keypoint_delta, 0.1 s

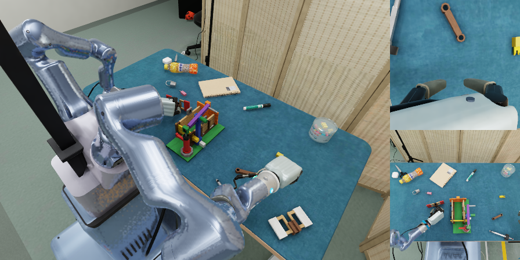R 264 660 393, 2 97 24, 73 -18 67, 25, tips -6 72 133, -4 121 140, -12 86 85, -30 85 81, -49 91 78. L -103 736 839, 39 52 76, 89 0 -46, 34, tips -8 67 135, -6 124 142, 5 86 86, 23 87 81, 41 93 79. Camera 780, 0 73 68, 100 0 0

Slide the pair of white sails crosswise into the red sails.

R511509484491503475517504486t500497501i500503501m500500500 L500500500504500497495500502i500499500r500500500
